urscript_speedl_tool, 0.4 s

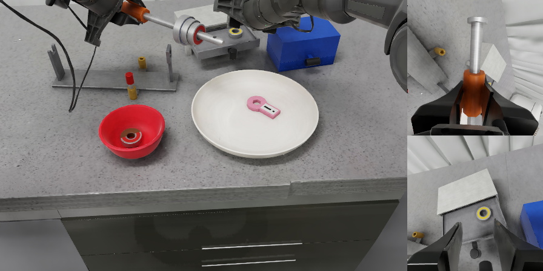R 66 372 667, -31 60 74, 94 30 15, 43. L -131 333 629, 41 70 58, 41 -71 58, 24. Camera 480, -2 72 69, 100 2 0

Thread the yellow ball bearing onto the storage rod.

speedl(in_tool([0.008, 0.004, 0.058, -0.07, -0.13, -0.39]), a=5) # right
rq_move(147) # right
speedl(in_tool([0.000, 0.000, 0.000, 0.00, 0.00, 0.00]), a=5) # left
rq_move(255) # left
